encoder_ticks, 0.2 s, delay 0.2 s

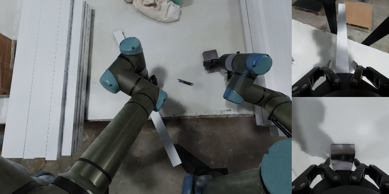R joints 68 -61 115 -167 -78 -29, 650 -355 11, 42 7 -91, -17 98 0, 87. L joints 56 -60 99 -116 -111 -54, 476 21 20, -39 -16 -91, -38 92 0, 77. Camera 354 37 758, 14 -2 -99, -3 -100 2
2824,1355,3359,150,1165,1721,87,2680,1363,3178,731,783,1437,77

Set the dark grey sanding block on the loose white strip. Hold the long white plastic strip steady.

2824,1355,3359,150,1165,1721,29,2680,1362,3176,735,784,1443,19
